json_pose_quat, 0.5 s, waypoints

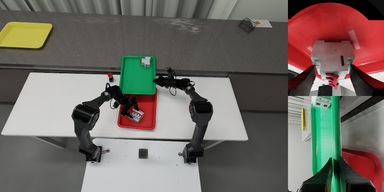R 470 -84 119, 38 81 -44, 0 -48 -88, 11. L 250 60 68, -25 -46 -85, 85 -52 3, 63. Camera -140 9 1001, 48 -1 -87, 1 -100 2
{"right": {"position": [0.470, -0.084, 0.119], "rotation": [0.502, -0.842, 0.101, -0.167], "gripper": 0.011}, "left": {"position": [0.250, 0.060, 0.068], "rotation": [0.144, 0.842, 0.467, -0.229], "gripper": 0.063}}

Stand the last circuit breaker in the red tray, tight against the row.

{"right": {"position": [0.471, -0.086, 0.118], "rotation": [0.502, -0.843, 0.103, -0.168], "gripper": 0.000}, "left": {"position": [0.262, 0.076, 0.113], "rotation": [0.164, 0.846, 0.469, -0.193], "gripper": 0.064}}
